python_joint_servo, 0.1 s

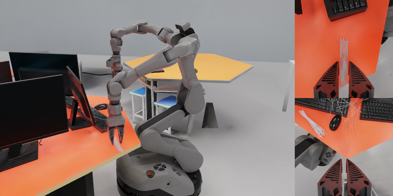R joints 56 -75 -130 -113 97 -79 0, 264 -351 140, 4 3 -100, 57 -82 0, 16. L joints -28 53 128 -77 -25 21 -59, 398 391 15, 0 0 -100, -99 -11 0, 40. Base. Camera 621 1832 814, -26 -90 -34, -96 27 0
right.servo_j([0.986, -1.313, -2.269, -1.980, 1.691, -1.385, -0.007])
right.gripper.move(0.016)
left.servo_j([-0.491, 0.933, 2.232, -1.343, -0.444, 0.373, -1.027])
left.gripper.move(0.040)
base.move(0.000, 0.000, 0.000)

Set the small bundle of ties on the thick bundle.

left.servo_j([-0.493, 0.931, 2.235, -1.339, -0.447, 0.362, -1.026])
left.gripper.move(0.023)
